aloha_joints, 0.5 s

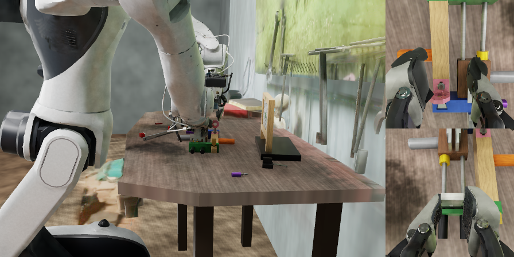R joints 7 -45 -52 -103 -27 -8 -19, 341 -47 79, 16 86 -48, 98 -19 0, 23. L joints -11 -63 35 -86 25 -35 -15, 399 39 97, -9 -50 -86, -98 18 0, 38. Camera 214 -1083 336, 10 97 -24, 99 -11 0
[-0.188, -1.099, 0.609, -1.495, 0.435, -0.615, -0.254, 0.32, 0.126, -0.791, -0.904, -1.794, -0.468, -0.134, -0.339, 0.19]

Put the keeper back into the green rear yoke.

[-0.188, -1.099, 0.609, -1.495, 0.435, -0.615, -0.254, 0.32, 0.096, -0.809, -0.904, -1.757, -0.478, -0.130, -0.361, 0.00]
